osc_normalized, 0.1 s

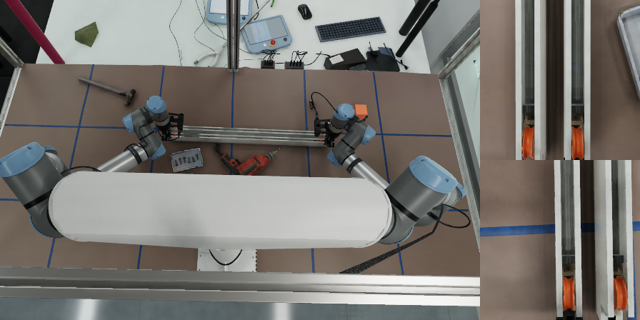R 532 -492 43, 0 0 -100, 100 -2 0, 13. L 549 315 42, 0 0 -100, -100 2 0, 13. Camera -187 -30 1598, 36 -1 -93, 1 -100 2

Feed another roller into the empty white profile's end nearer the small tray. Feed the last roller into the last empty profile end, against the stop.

[0.001, -0.010, -0.001, 0.000, 0.000, 0.000, 0.93, 0.000, 0.000, 0.000, 0.000, 0.000, 0.000, 0.93]
